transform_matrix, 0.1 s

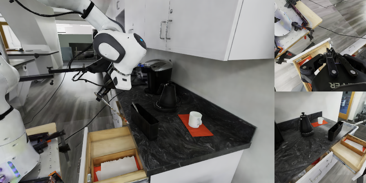R 348 30 254, -32 54 -78, 75 65 15, 10. Camera 180 -568 525, 51 78 -37, 84 -54 1
matrix: -0.586 0.746 -0.317 0.348 0.532 0.649 0.544 0.030 0.612 0.150 -0.777 0.254; gripper: 0.010

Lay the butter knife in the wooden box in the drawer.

matrix: -0.641 0.706 -0.301 0.326 0.533 0.692 0.487 0.012 0.553 0.152 -0.820 0.229; gripper: 0.000
